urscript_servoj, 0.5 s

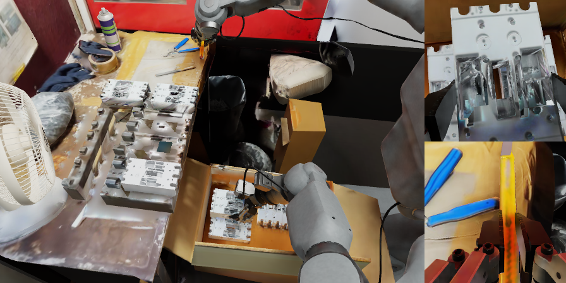R joints 28 43 -75 68 154 23 78, 623 -508 279, 17 -53 -83, -98 -13 -12, 14. L joints -13 -60 93 -109 -119 -17 -58, 444 49 101, 53 -10 -84, -7 -99 7, 77. Camera 457 451 990, 8 -58 -81, -99 -13 0
servoj([0.4866, 0.7443, -1.3100, 1.1817, 2.6800, 0.3981, 1.3570]) # right
rq_move(218) # right
servoj([-0.2259, -1.0459, 1.6154, -1.9031, -2.0846, -0.2984, -1.0075]) # left
rq_move(60) # left

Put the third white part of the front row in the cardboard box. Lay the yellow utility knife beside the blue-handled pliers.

servoj([0.4290, 0.7697, -1.2735, 1.1237, 2.6769, 0.4383, 1.3533]) # right
rq_move(255) # right
servoj([-0.1700, -1.0516, 1.6024, -1.8588, -2.0481, -0.2936, -0.9924]) # left
rq_move(162) # left
